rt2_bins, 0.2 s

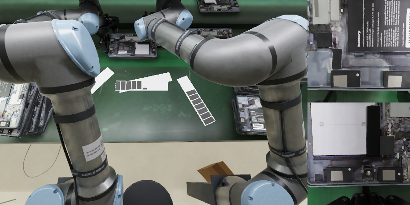R 744 -31 20, 0 7 -100, 100 -1 0, 0. L 747 248 9, 0 -7 -100, -100 0 0, 88. Camera 66 17 761, 41 -2 -91, -2 -100 1

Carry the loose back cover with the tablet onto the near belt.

0 128 128 126 128 128 128 255 128 128 126 128 128 128 1
